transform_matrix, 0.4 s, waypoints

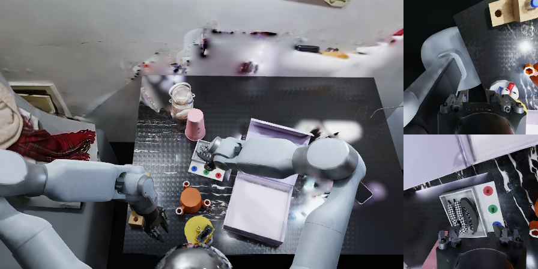R 563 -43 97, 36 15 -92, -83 51 -24, 66. L 247 115 145, -27 -25 -93, 92 -35 -17, 35. Camera -31 -5 1344, 49 0 -87, 3 -100 1
right matrix: -0.431 -0.826 0.363 0.563 -0.847 0.509 0.152 -0.043 -0.310 -0.242 -0.919 0.097; gripper: 0.066
left matrix: 0.288 0.920 -0.266 0.247 0.902 -0.353 -0.247 0.115 -0.322 -0.169 -0.932 0.145; gripper: 0.035

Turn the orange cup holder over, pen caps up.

right matrix: -0.655 -0.671 0.347 0.488 -0.672 0.727 0.139 -0.014 -0.346 -0.142 -0.927 0.100; gripper: 0.092
left matrix: 0.289 0.920 -0.265 0.247 0.902 -0.355 -0.248 0.115 -0.322 -0.167 -0.932 0.145; gripper: 0.036
